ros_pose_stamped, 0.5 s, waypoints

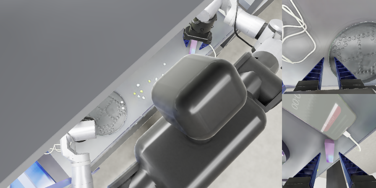R 244 -378 29, -7 12 -99, -83 -56 -1, 62. L 312 252 16, 21 -1 -98, -1 -100 1, 36. Camera 75 129 1209, 14 -14 -98, -69 -73 0
right_pose: {position: {x: 0.2439, y: -0.3780, z: 0.0287}, orientation: {x: -0.881, y: 0.468, z: 0.061, w: 0.035}}
right_gripper: {position: 0.0622}
left_pose: {position: {x: 0.3117, y: 0.2523, z: 0.0158}, orientation: {x: 0.994, y: -0.003, z: 0.108, w: 0.003}}
left_gripper: {position: 0.0358}

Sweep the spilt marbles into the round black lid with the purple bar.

right_pose: {position: {x: 0.2430, y: -0.3753, z: 0.0268}, orientation: {x: -0.885, y: 0.460, z: 0.059, w: 0.031}}
right_gripper: {position: 0.0225}
left_pose: {position: {x: 0.3065, y: 0.2526, z: 0.0159}, orientation: {x: 0.994, y: -0.002, z: 0.110, w: 0.003}}
left_gripper: {position: 0.0000}
